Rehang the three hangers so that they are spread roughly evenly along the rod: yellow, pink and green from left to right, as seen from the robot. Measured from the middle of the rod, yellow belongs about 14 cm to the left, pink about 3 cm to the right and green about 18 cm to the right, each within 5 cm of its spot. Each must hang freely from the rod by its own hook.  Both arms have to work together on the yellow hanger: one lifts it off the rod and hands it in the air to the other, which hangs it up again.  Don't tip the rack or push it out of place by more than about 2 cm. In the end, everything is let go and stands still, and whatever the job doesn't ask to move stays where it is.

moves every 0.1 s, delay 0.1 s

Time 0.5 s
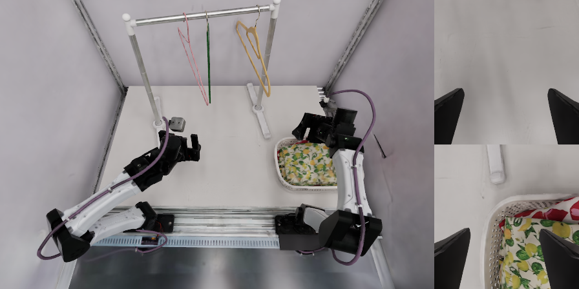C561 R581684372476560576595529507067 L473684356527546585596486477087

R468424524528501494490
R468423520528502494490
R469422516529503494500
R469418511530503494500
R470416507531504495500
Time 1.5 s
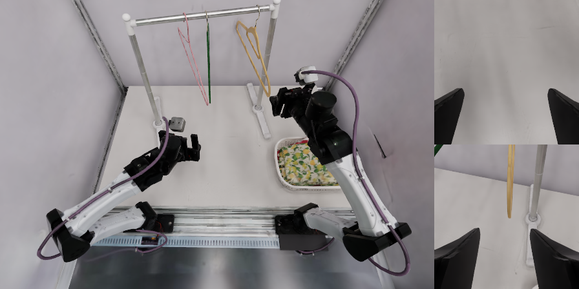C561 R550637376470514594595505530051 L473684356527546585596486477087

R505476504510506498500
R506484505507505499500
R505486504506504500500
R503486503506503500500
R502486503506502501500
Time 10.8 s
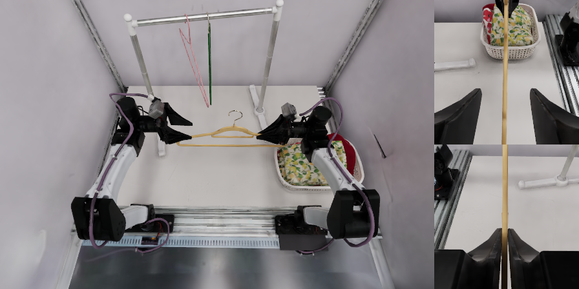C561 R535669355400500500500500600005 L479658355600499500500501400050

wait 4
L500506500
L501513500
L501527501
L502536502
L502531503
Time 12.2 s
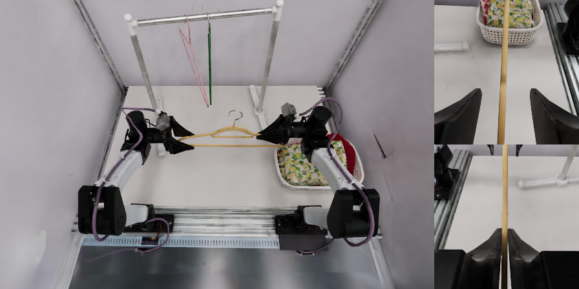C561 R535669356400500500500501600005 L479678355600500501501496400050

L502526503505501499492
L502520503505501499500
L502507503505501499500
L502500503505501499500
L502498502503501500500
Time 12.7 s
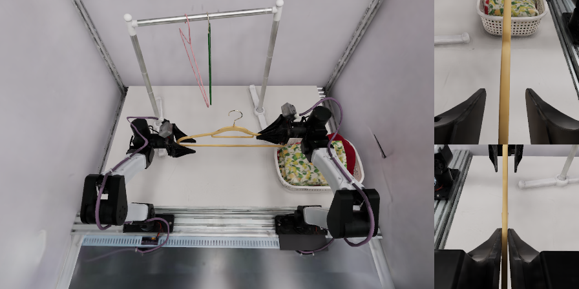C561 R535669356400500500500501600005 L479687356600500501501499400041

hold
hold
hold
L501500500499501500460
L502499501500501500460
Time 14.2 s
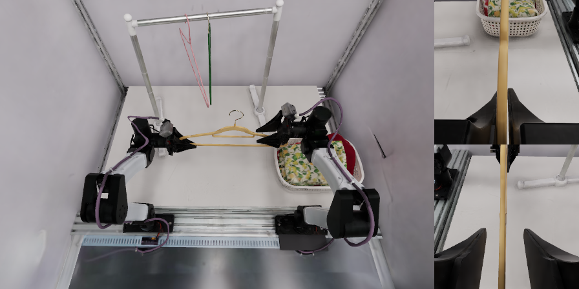C561 R535669356400500501501500600039 L480687356600500500500501400005

L498501500
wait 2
R500493499
R500486499
R499471499500501500508
R498456500500502500508
R498458500501502500506
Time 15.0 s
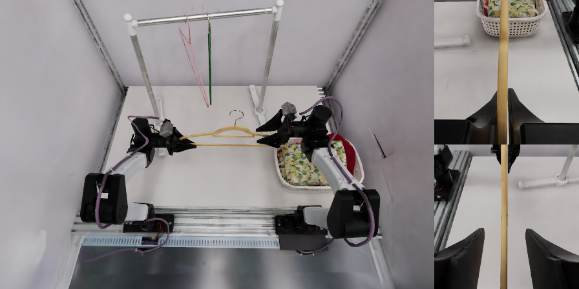C561 R535667356400500500501501600044 L480686356600500500500501400005

R493462501500508500500 L495503496500497500496
R489472504497514500500 L491504493500494500496
R483477509497522500500 L480509486500487500496
R481476514499527500500 L472511482500482500496
R481478518500531500500 L465513480500477500496
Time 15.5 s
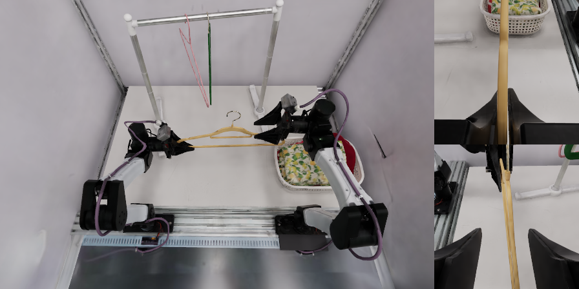C561 R530656354400501507507501600047 L476688353600500507507500400005

R483479522500534500500 L463513481500475500496
R492484523500528500500 L474510488500482500496
R494483524500530501495 L474512491498482499496
R494481525501531501495 L471515493495481498496
R489477524502534501494 L463519496493476498496
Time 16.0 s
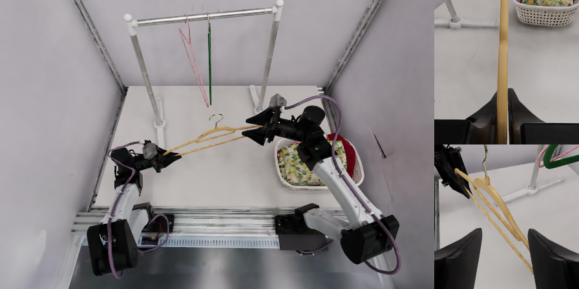C561 R522653356406503533533502594045 L464691347594499534534506406005

R487471521503535502500 L458515500496474498496
R492469525504538502500 L460510507496476498496
R496469528504539502500 L461513513493476496496
R497471530503540503500 L468507520494476496496
R497473531502540503500 L473500525496475496496
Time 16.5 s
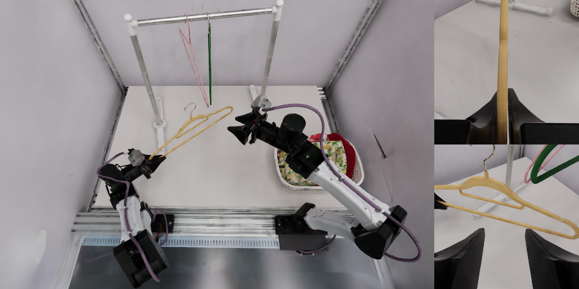C561 R511648357419504558558500581041 L447693349576499565565506424005

R497474529502540503500 L482494530496473496496
R498472527503540503500 L488489534497471496496
R499469525503540504500 L496482537497470496496
R500469524503540505500 L496476540498467497496
R501469522503539505500 L496472543497463497496
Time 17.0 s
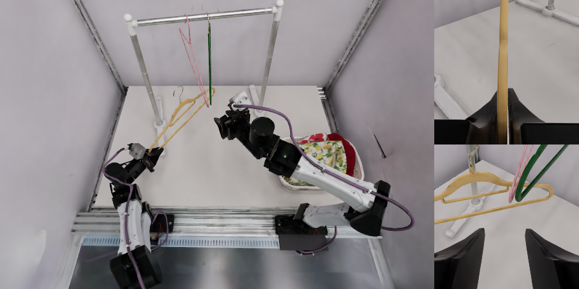C561 R502644362444506583583497556041 L446690357557497582582503443005

R501471520503538505500 L495471544498460498496
R507476515503530506500 L488478535498466499496
R507478512503528505500 L486477535499465500496
R507479510502527505500 L486473535500465500496
R504475509503523506500 L494468530502471500496
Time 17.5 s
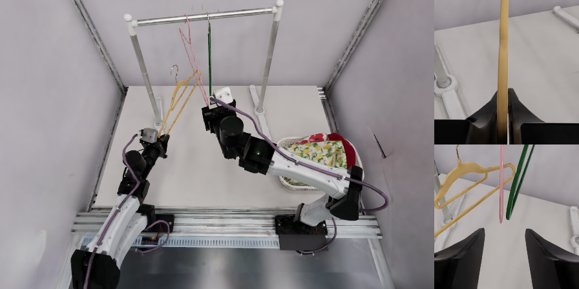C561 R497640367473504596596496527041 L450685369530502595595500470005

R503481506502519505500 L502460530504473500496
R507488504501516503500 L500456530505471499496
R507487504501514503500 L501454528507473498496
R506488503501510503500 L504452532508477497496
R506492502501507503500 L500457536507478497496
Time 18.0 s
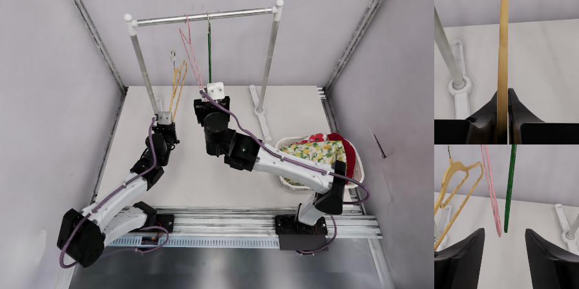C561 R495635368489502599599498511041 L456679379505508600600503494005

R507494501501505502500 L497463531507482496496
R506493501501505502500 L498466534507489496496
R505493501501504502500 L497469535507494496496
R505493501501504502500 L497471531506496496496
R503493501501503502500 L497464531506498496496
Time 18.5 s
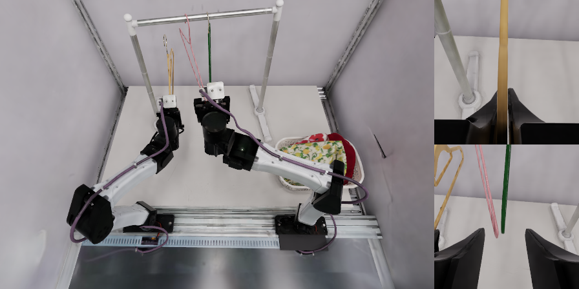C561 R496635369492502600600498508041 L455672391488507599599504512005

R502494501501502502500 L500459526506500497496
R500496501 L502449521506502497496
R499499500 L503449515504502498496
L504461508502503499496
L504469504
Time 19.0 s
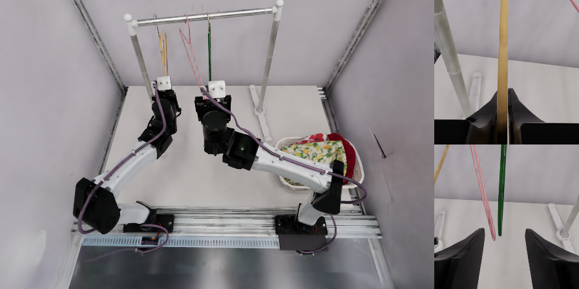C561 R497634369495501600600499505041 L453658399485502599599500515005

L504477502
L503479501
L503478501
L503479502
L503482502
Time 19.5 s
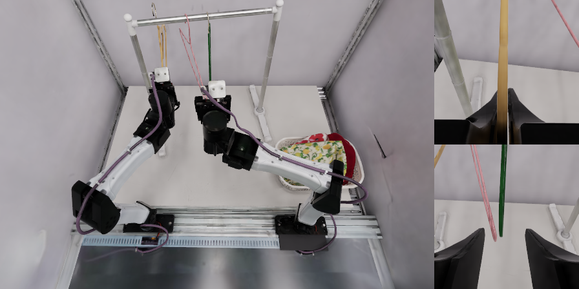C561 R497634369495501600600500505041 L454651399486503599599501514005

L504482502
L504482502
L504481502
L504481502
L504484502
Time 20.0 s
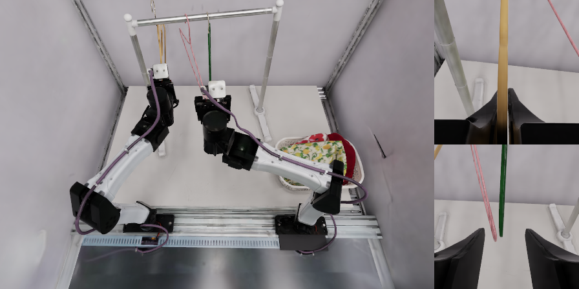C561 R497634369495501600600500505041 L453648399486504599599501514005

L504487503
L504489503
L504489503
L504488503503501499496
L504488503503501499496
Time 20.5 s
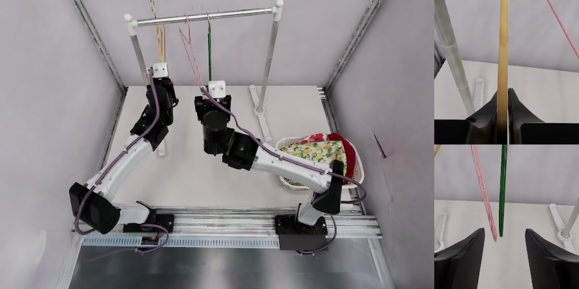C561 R497634369495501600600500505041 L453647399486504599599502514005

L503489503
L502492502
L502496501
L502498501
L501498501
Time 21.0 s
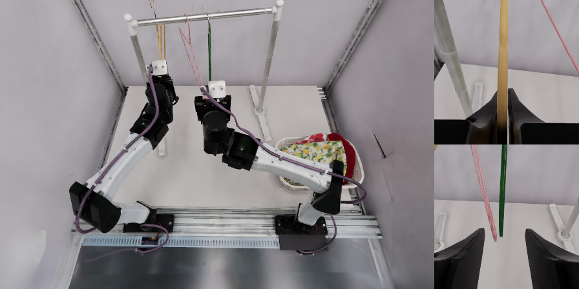C561 R497634369495501600600500505041 L454644399486503599599501514005

L501498501
L501498500
L500497500
L500498500
hold
hold
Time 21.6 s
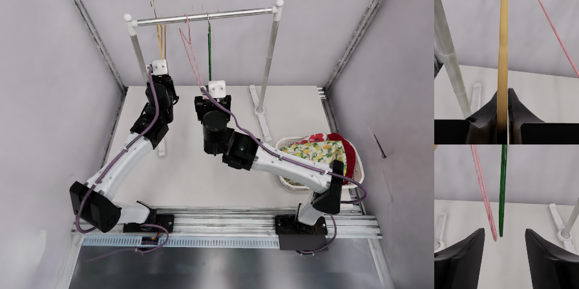C561 R497634369495501600600500505041 L454644400487502599599500513005

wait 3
R499500507 L501500495
R498501514 L502499490501500500496
R496502528500501500492 L504499483
R493502541500502501492 L504499476
R495501540500502501494 L500501477
R496503542 L497506477
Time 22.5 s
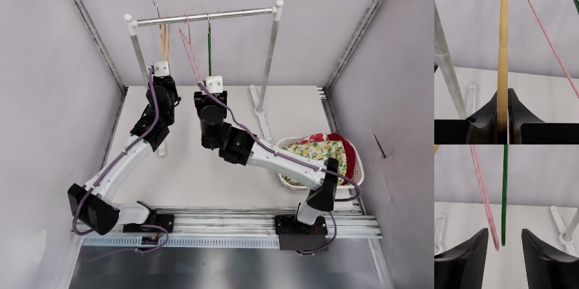C561 R495635375496501600600500504034 L457642396490500599599499510005

R496504541 L496511479498497501496
R497502538 L497516481497497502496
R498506542 L498519482497497502496
R498510543 L496521484497497502496
R497506533 L497520487497497502496
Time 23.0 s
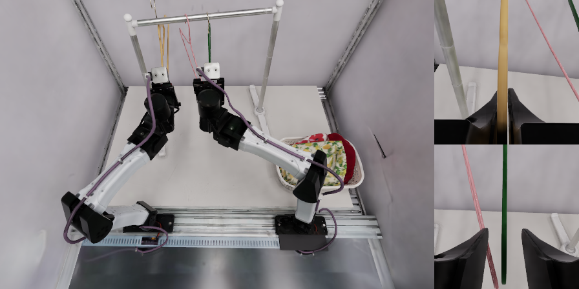C561 R494638390497501600600499503034 L457641390489499599599498511005

R498505531 L496520489498498502496
R499502529501500503500 L497520490
R499498526502500504500 L497524490
R502499524502500504500 L498525491
R502498516501500503500 L497525495501498501496
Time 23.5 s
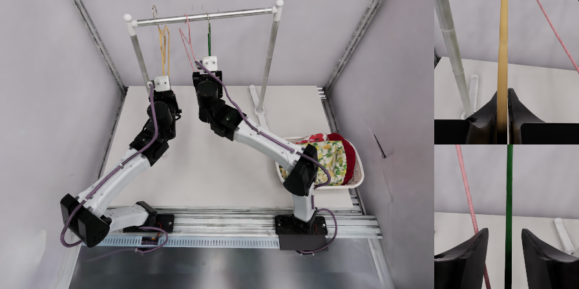C561 R493642400497502600600497503034 L457647387489500599599499511005

R501494510502500504500 L496527499
R501492507502500504500 L496525501502498501496
R502492506502501504500 L496521502502498501496
R502493506502501504500 L495515501502498501496
R502493506502501504500 L495512501
